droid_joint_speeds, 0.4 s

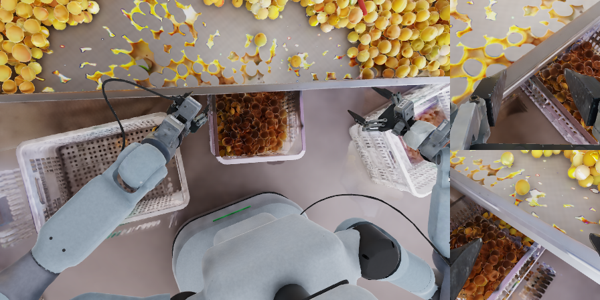R joints -133 51 109 123 51 -34 -51, 304 -447 531, 75 30 -59, 39 -92 3, 101. L joints -34 -32 72 -123 -96 35 -10, 458 0 500, 41 -62 -67, -83 -56 1, 55. Camera 348 91 1318, -6 -13 -99, -34 -93 15

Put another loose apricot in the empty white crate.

[0.00, 0.00, 0.00, 0.00, 0.00, 0.00, 0.00, 0.00, -0.12, -0.40, 0.06, 0.20, -0.25, -0.07, -0.20, 0.45]
